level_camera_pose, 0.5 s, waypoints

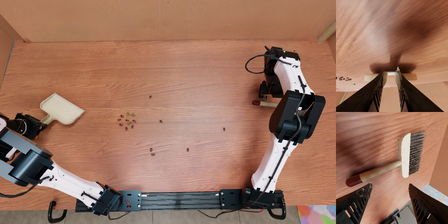R 466 818 375, 46 86 -22, 82 -51 -26, 77. L -515 841 268, 19 91 36, -87 -2 50, 26. Camera 897, 0 93 36, 100 0 0
R616705344546586478582449474077 L371710317519591536413498550026

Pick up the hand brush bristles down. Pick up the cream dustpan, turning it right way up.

R613703345568571481527452416078 L372719314520593531414502551076
